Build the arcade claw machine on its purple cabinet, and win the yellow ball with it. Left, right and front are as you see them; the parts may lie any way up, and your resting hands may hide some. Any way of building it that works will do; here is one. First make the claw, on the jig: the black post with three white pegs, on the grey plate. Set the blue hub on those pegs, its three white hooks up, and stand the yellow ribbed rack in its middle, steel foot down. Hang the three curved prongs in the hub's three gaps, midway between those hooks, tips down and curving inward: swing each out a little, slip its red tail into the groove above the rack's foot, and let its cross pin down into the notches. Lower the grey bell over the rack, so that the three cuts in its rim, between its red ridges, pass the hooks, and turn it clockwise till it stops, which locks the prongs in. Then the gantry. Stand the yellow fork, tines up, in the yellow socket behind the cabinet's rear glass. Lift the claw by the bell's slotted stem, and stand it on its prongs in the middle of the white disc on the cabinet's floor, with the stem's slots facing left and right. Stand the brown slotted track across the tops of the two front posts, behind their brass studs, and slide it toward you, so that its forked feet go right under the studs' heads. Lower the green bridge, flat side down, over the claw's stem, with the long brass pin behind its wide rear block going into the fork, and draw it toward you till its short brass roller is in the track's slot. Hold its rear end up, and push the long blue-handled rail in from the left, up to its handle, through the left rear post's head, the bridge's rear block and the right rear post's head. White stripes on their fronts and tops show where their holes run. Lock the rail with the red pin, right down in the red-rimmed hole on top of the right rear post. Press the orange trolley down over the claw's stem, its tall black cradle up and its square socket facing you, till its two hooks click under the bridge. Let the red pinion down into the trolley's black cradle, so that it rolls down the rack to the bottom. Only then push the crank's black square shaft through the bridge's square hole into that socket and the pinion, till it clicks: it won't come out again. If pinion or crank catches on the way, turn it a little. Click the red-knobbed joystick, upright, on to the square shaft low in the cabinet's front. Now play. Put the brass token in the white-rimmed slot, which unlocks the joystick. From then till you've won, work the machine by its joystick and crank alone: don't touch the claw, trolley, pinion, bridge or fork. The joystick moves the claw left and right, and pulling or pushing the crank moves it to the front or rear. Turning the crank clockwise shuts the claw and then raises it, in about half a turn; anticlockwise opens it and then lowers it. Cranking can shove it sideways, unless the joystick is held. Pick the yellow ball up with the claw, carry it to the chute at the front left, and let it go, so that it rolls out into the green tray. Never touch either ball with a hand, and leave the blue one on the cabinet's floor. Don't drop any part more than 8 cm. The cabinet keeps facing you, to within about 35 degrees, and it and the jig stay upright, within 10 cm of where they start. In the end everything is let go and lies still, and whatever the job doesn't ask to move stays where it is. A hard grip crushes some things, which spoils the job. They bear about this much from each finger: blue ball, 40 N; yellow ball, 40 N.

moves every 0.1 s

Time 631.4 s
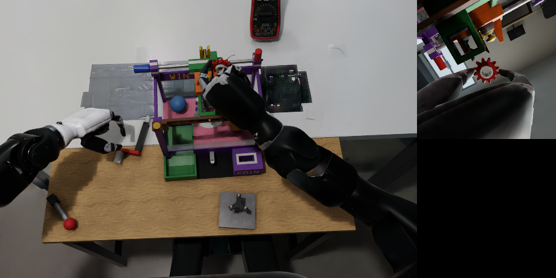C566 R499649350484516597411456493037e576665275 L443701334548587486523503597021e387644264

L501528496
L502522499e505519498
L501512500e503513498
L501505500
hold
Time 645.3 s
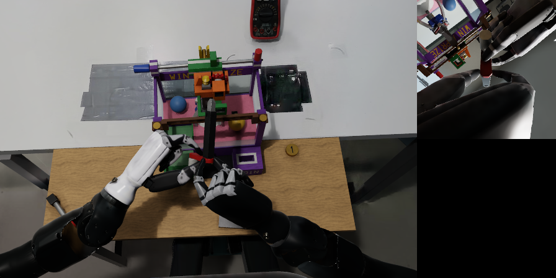C566 R493653305457505590426441468017e582687250 L491657307598518506504448585006e395674253

R501503504499500501487
R501502502499501501487
R502502502499501500487
R501501502
R501501501
R501501501
R501501501
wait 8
L500500499500500500521
L499501499500500500521
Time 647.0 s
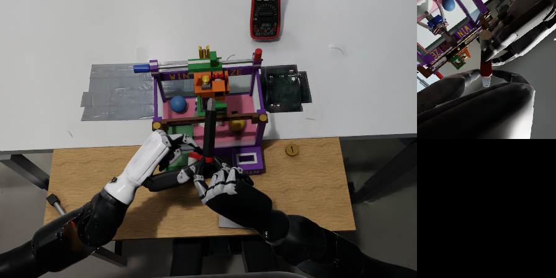C566 R494653306457506590426440469017e581687250 L491656307598518506505448585011e395674253

L500501499500500500513
R499499498 L499504503499499501505
R499499498 L495498502
R498499498 L491493502
R499500498 L479480498
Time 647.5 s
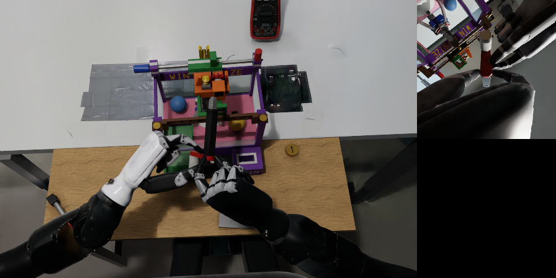C566 R494654306458506590426440469017e581687250 L489653305598517504505448585017e393673253

L470471495
L477481499
L490495502
L499503504
L499504504
L499504504
L499504504
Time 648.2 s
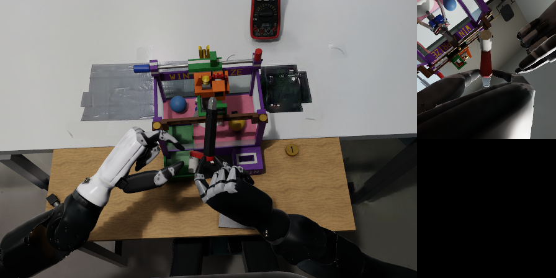C566 R494653306457506590426440469017e581687250 L482646304598517506504447585017e387667250

L499503503
L499502502
hold
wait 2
R504503498491493508490 L489510499503500504500
R509507496481486515490 L478520498506500508500
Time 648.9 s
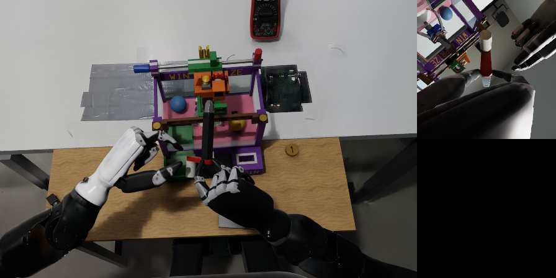C566 R493654305452508587431435468017e582687250 L482647304598519506505446584017e387667250

R514509496479486520490 L464530498509499515500
R514510495480487522490e501512476 L457534496511499519500
R512512494481489525490e491519470 L451536496511499523500
R510514493481491527490 L449538495510499526500
R507514494482493529490 L448537495509499528500
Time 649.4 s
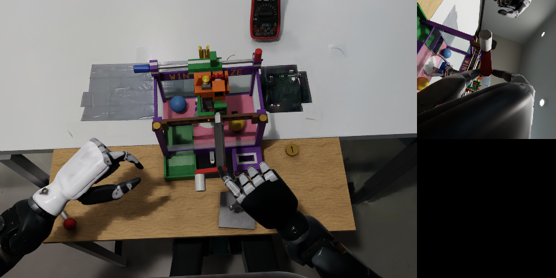C566 R499657302429511569470406484017e582692240 L462662302586549513525437573017e374655237

R507513496484496531490 L449536494507499529500
R503509505490498520490 L449536494506499530500
R498505514495499509490 L449536493505499531500e487473479
R499499512499500503490 L450534493504499532500
R498496505 L452532493503499532500
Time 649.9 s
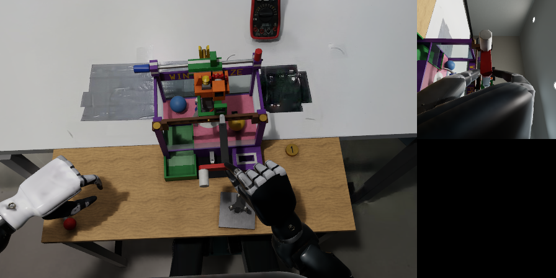C566 R501662305425501566498400499017e575697234 L436682298544587520558455568018e367640226

R498497500 L452531495502498533500
R499498500 L453532494501498534500
L455531493501498534500
R499498500 L458529493501497533500
L471529493500498523500
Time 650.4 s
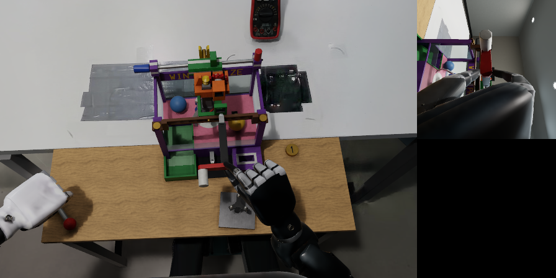C566 R501661305425501566498400499017e575697234 L412698296487597522570493571018e365634223

L484530494499499514500
L494527497499500507500
L501525497
L502514498
L502506499
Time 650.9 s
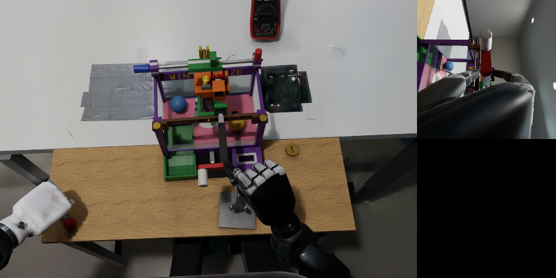C566 R501661305425500566499400499017e574697234 L409708295477595520570501572018e366639225

hold
hold
hold
hold
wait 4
R501500502499499501490
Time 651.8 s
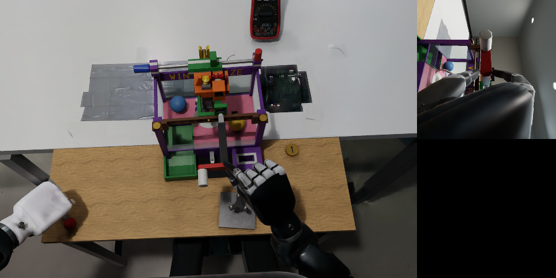C566 R501661305424500565499400499017e574697235 L410708295478595521570500572018e366639225

R502500504
R501499507
R500499508
R500499506
R500499505
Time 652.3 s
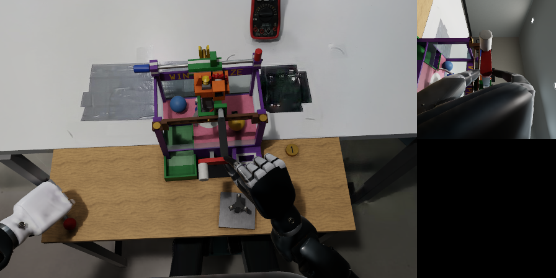C566 R501661307424500565499400500017e574697237 L410708295478595521570500571018e366639225

R500500506
R500500506
R499499507
R499499507
R500499506
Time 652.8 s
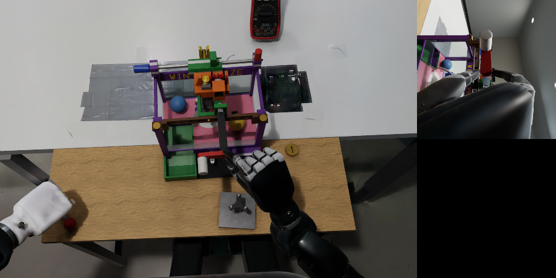C566 R500661311424500565499400500017e573696239 L410708295478595521570500571018e366639225

R500499506
R500500507
R500499506
R500499507
R499499507
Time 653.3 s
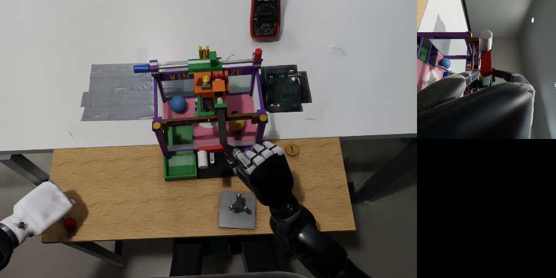C566 R500661314424500565499400500017e573695241 L410708295478595521570500571018e366639225

R499500506
R499499506
R500499507
R500499506
R500499506
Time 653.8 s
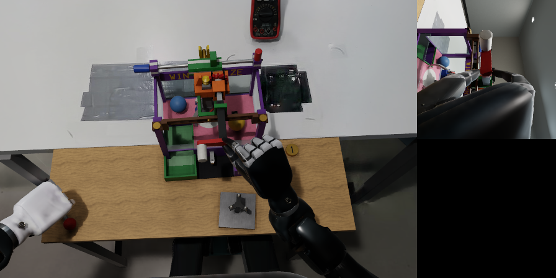C566 R500661317424500565499400500017e572695244 L410708295478595521570500571018e366639225

R499500507
R500500507
R500499504
hold
hold
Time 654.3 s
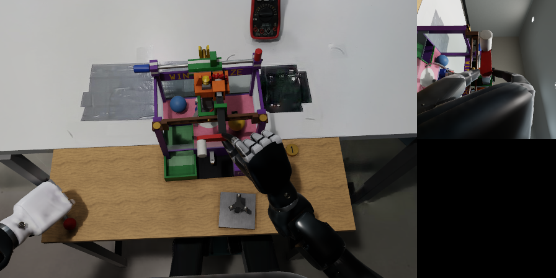C566 R500661319424500565499400500017e571694246 L410708295478595521570500571018e366639225

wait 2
R500500503
R500500505
R500500507
R499499507
R499499507
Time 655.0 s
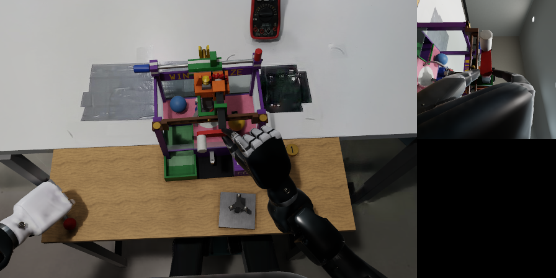C566 R500661321424500565499400500017e571693247 L410708295478595521570500571018e366639225

R499499507
R500500507
R500500508
R500499508
R499499508
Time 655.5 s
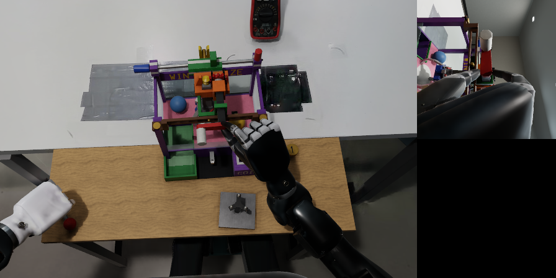C566 R500661325424500565499400500017e570692250 L410708295478595521570500571018e366639225

R499499507
R500500507
R500500508
R500500508
R499500508
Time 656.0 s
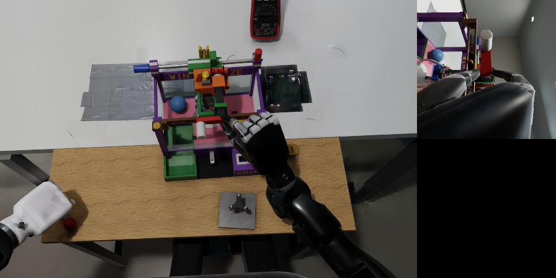C566 R500660328424500565500400499017e568691252 L410708295478595521570500571018e366639225

R499501509
R500500506
R500500500
R500500500500500500490
hold
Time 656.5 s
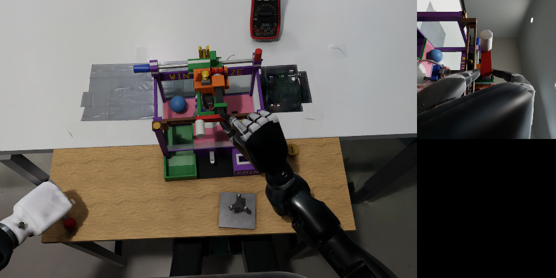C566 R499660329423499564500400499017e568691253 L410708295478595521570500571018e366639225

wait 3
R501502499
R502503496499500499490
R502503496
R501502497
R501501498
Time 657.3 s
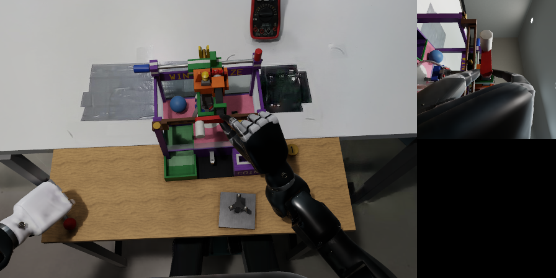C566 R499660328423499564500400499017e568691253 L410708295478595521570500571018e366639225

R501501498
R500501498
hold
hold
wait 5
R500500501500500500523 L500503500
